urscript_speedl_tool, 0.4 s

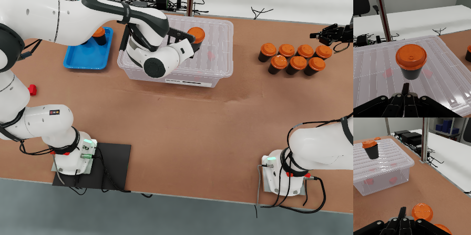R 657 725 710, -72 54 43, 52 1 86, 0. L 47 731 640, 33 58 75, 91 1 -41, 0. Camera 1038, 1 93 37, 100 -1 0

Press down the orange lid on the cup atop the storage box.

speedl(in_tool([0.158, -0.100, 0.219, 0.34, 0.00, -0.25]), a=5) # right
rq_move(255) # right
speedl(in_tool([0.001, 0.001, -0.001, 0.00, 0.00, 0.00]), a=5) # left
rq_move(255) # left
